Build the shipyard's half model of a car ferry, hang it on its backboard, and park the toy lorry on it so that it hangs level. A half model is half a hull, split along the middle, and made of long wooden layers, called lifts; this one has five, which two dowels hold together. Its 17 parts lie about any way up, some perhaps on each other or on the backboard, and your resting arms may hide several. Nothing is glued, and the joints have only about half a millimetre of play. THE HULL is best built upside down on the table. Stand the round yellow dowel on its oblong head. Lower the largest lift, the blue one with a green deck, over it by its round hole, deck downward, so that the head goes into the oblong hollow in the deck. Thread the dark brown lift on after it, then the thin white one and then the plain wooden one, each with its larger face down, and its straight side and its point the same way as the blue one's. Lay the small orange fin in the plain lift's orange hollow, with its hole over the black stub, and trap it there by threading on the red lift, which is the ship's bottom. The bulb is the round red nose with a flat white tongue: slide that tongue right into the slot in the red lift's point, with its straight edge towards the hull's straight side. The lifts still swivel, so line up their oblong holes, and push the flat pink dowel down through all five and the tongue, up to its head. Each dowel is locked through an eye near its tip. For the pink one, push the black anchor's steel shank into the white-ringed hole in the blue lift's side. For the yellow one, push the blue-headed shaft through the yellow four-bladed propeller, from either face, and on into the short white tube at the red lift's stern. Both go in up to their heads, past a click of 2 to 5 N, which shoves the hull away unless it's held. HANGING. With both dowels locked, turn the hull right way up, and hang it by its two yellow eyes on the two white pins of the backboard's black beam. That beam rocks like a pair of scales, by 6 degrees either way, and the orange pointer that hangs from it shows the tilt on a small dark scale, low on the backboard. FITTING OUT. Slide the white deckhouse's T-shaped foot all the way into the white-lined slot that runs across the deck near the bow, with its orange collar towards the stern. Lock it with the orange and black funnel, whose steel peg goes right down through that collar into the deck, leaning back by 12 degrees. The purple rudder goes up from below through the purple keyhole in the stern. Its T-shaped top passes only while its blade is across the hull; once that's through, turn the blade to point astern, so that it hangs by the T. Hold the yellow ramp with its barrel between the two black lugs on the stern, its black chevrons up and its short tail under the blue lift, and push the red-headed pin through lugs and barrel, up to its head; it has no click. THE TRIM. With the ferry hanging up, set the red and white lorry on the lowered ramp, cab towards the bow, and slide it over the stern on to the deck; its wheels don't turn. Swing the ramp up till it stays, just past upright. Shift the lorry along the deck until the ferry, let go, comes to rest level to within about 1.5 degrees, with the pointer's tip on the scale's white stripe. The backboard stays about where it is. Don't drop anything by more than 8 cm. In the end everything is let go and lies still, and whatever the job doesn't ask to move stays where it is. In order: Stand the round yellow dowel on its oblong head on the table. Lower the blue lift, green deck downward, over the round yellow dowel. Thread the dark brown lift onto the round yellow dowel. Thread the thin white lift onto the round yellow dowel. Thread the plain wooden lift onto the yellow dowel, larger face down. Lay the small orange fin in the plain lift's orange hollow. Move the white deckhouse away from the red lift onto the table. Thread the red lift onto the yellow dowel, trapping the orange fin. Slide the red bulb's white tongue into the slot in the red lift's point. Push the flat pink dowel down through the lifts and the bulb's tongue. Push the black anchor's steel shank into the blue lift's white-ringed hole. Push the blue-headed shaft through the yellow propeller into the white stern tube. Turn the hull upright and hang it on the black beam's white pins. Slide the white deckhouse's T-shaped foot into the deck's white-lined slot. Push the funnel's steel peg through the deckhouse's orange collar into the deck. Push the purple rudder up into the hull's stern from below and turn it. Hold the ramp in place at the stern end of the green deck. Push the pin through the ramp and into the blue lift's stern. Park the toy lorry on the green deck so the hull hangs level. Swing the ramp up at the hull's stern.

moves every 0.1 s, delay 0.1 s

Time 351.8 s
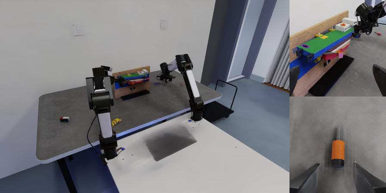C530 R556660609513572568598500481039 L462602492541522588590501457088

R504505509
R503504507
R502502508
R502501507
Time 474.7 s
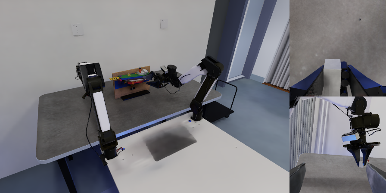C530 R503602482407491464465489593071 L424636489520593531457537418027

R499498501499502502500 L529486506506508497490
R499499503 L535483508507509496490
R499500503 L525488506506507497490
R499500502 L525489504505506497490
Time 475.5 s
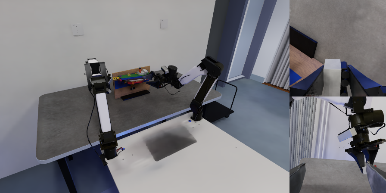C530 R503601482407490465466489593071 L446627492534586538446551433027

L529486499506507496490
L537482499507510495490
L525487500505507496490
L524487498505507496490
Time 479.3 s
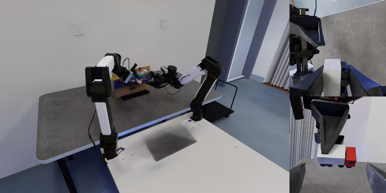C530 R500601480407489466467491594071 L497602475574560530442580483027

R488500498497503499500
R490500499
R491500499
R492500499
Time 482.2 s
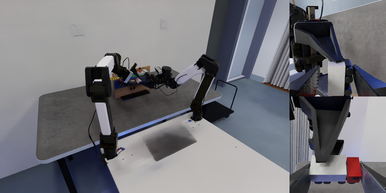C530 R493601478406490468469493595054 L497601475574560530442580484039

hold
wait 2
L491493497
L482486493
L474483491498497500540
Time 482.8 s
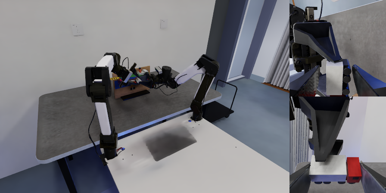C530 R493600478406490469469493595054 L494599474574560531442580484039

L472484490496495500540
L472491492492489499534
L473497493489485498516
R488497509496503497490 L478501496489484498506
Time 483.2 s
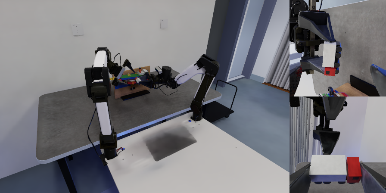C530 R493600478406490469469493595054 L483595471571561535446579470087

R476495517493507495490 L482502498490485498500
R471498521491509493490 L485503499491487498500
R470502521491510491490 L485504499491486498500
R469501522490510491490 L484505498491485499500
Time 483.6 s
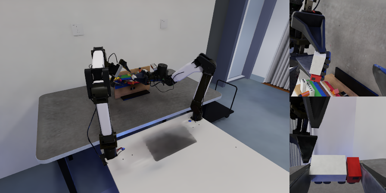C530 R483597485402493479479503598054 L477595471567563540456576453088

R473502520491509492490 L485504498492487499500
R473504520491510491490 L484504499492486498500
R470504521491511490490 L483505498491485498500
R476505517493509492490 L486504498493487498500
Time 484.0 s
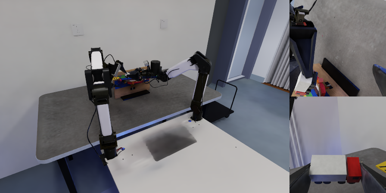C530 R471595494400500493493515599054 L472597470561566544467572438088

R476508518493510491490 L485504498493486498500
R472507520492512490490 L483504498492483497500
R479506515494510492490 L486503499494487498500
R480509515494511491490 L485504498493486498500
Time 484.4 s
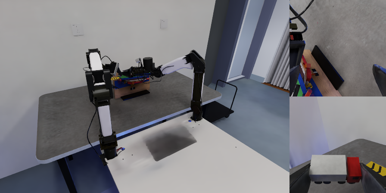C530 R462596501401510507509522597054 L467598469556568548481566428088

R475509518493513490490 L483505497492483497500
R474510521492516489490 L480505496491480496500
R477513521492517488490 L479504496492479496500
R480513519494517487490 L479505495492479496500
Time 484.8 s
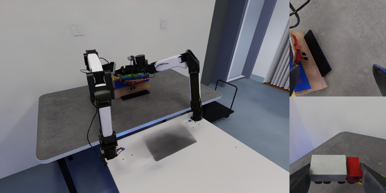C530 R453597508406522524530528591054 L461600467548571552502558419088

R483514517495517487490 L480505495492479495500
R487514515496518487490 L480505495492479495500
R489515515497518487490 L480504494493479495500
R494514513498518487490 L480504493493479495500
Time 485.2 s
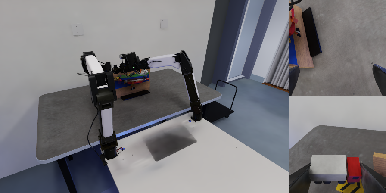C530 R447599514418536544554526580054 L454602464539573555527549417088

R497514511499519488490 L481504493494479495500
R501513509501519488490 L481504493494479495500
R504511508502519488490 L481503493494478494500
R508511506504518487490 L481504493495478494500
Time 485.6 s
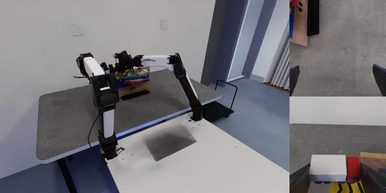C530 R446600518435545562574517565054 L447604461530576558551538423088

R511511505505518487490 L481504492495478494500
R509521503504513490490 L481503492496479495500
R507530501503508493490 L482503491496479495500
R503523501502504496490 L482503491496478495500
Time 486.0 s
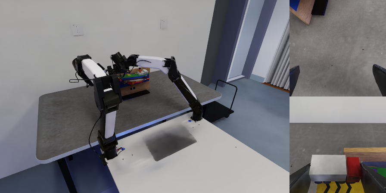C530 R449605519452548574585505552054 L441606458521578559573528438088

R500509500 L482504491497478494500
L482503490497478494500
R499502500 L483503490498478495500
R500503500 L483503490498478495500
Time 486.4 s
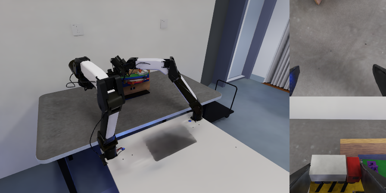C530 R449607519453547575586504551054 L435608453511580559589518459088

R500503500 L483503490498478495500
R499503500 L483503489498478495500
R499502500 L484502488499478495500
L488500493500486498500
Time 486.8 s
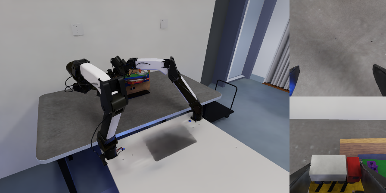C530 R449607519454547575586503551054 L430610449502581558598509484088

L489500495500488498500
L489501494500487498500
L489501493500486498500
L492499496501491500500
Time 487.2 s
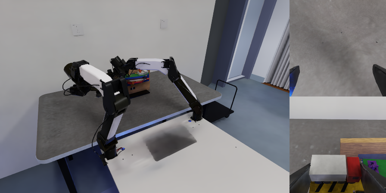C530 R449607519454547575586504551054 L428612446498582557600503499088

L492498497501492501500
L491499496501492500500
L491499495501491500500
L491500495501490500500
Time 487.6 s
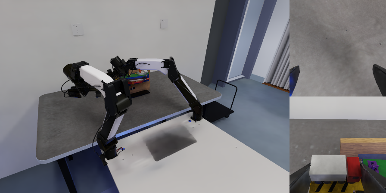C530 R449607519454547575586503551054 L426612444494582556600501509088

L492499496501491500500
L493498498500494501500
L495497500501498502500
L496497500
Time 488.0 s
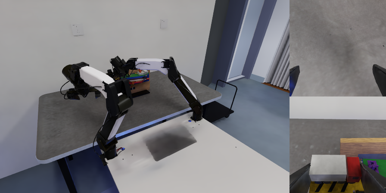C530 R449607519454547575586503551054 L425613443492583556599499516088

L496497501
L497497502
L498497501
L498498500
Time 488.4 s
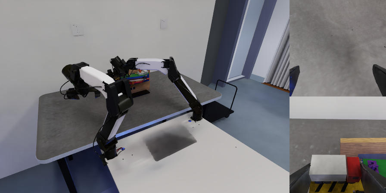C530 R449607519454547575586503551054 L424612443491582556599500517088

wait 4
R500502498499500501490
R500504496498499502490
R499506496
R498502496
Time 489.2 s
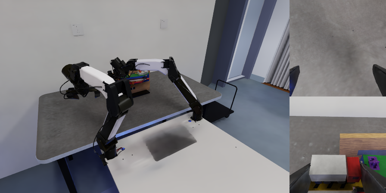C530 R449611519454548575586503551054 L424612443490582557599500517088

R497500497500499501490
R497501497501499500490
R499502498502499499490
R501504500502500498490
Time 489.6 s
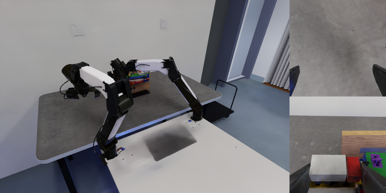C530 R449611518454548575586502552054 L424612443490582557599500517088

R506503503
R510501506
R512499508
R511495508
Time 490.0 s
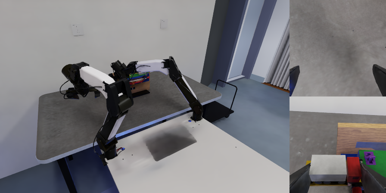C530 R452614520456548576586499551054 L424612443490582557599500517088

R511495508
R510497506499498503490
R510498506498498503490
R510497507498498503490
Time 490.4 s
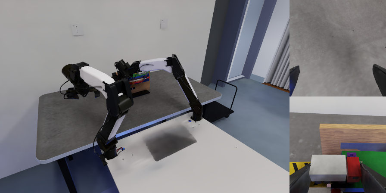C530 R457614523455548575586501551054 L424612443490582557599500517088

R511497507499499503490
R511498507
R510498506
R510497506
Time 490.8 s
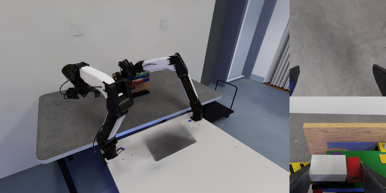C530 R462614526455548575586502551054 L424612443490582557599500517088

R511497507
R511497507500498501490
R511497507
R511498506500499500490
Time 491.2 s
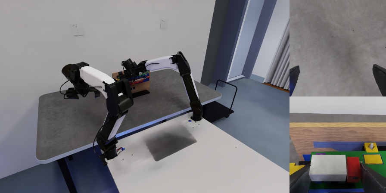C530 R467615529455548575586502551054 L424612443490582557599500517088

R511498506
R511498506
R511498506500498500490
R511498507
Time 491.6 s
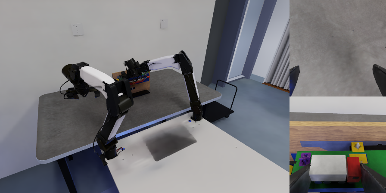C530 R471615532455548575586501551054 L424612443490582557599500517088

R510498506
R509498505
R508498504
R504498502
